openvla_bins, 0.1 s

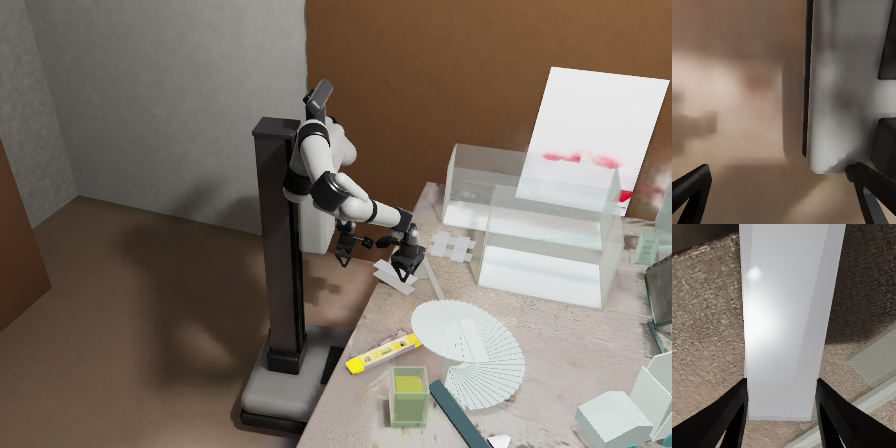R 221 158 1891, 2 83 56, 61 -45 65, 43. L 43 141 2499, 1 83 56, -20 55 -81, 89. Base. Camera 1249, 0 -83 -56

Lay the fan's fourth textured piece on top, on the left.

129 127 128 128 128 128 1 128 128 128 128 128 128 254 128 128 128
